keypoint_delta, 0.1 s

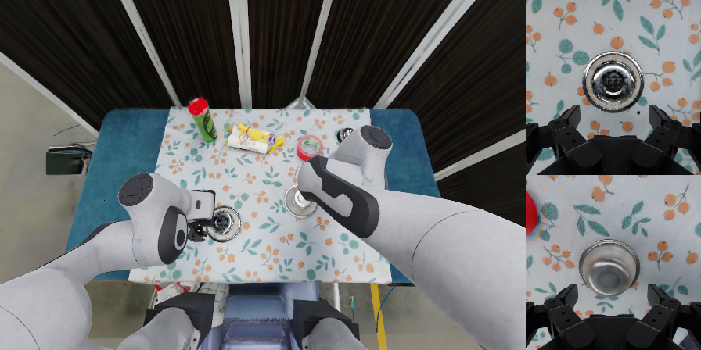R 186 728 213, -16 98 -7, 38 -1 -92, 85. L -167 729 121, 19 98 0, 1 -1 -100, 85. Camera 846, 1 94 35, 100 -2 0

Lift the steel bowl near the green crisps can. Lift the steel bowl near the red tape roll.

R499506503497499500499500500 L501505502501500499501500499
